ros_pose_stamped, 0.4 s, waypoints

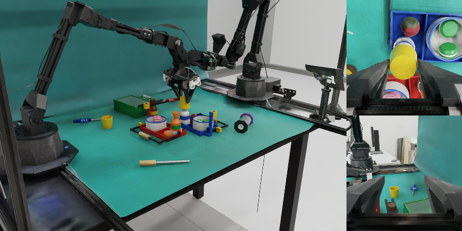R 94 -167 221, 27 94 20, 96 -28 1, 53. L -19 -60 107, 1 -24 -97, -100 -1 0, 35. Camera -876 703 463, 72 -60 -35, -64 -77 0
right_pose: {position: {x: 0.0942, y: -0.1672, z: 0.2211}, orientation: {x: -0.504, y: -0.383, z: -0.621, w: 0.463}}
right_gripper: {position: 0.0531}
left_pose: {position: {x: -0.0187, y: -0.0596, z: 0.1067}, orientation: {x: 0.704, y: -0.700, z: 0.086, w: 0.082}}
left_gripper: {position: 0.0349}

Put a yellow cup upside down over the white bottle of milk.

right_pose: {position: {x: 0.0946, y: -0.1676, z: 0.2214}, orientation: {x: -0.505, y: -0.385, z: -0.619, w: 0.463}}
right_gripper: {position: 0.0542}
left_pose: {position: {x: -0.0184, y: -0.0609, z: 0.0857}, orientation: {x: 0.704, y: -0.699, z: 0.088, w: 0.086}}
left_gripper: {position: 0.0243}
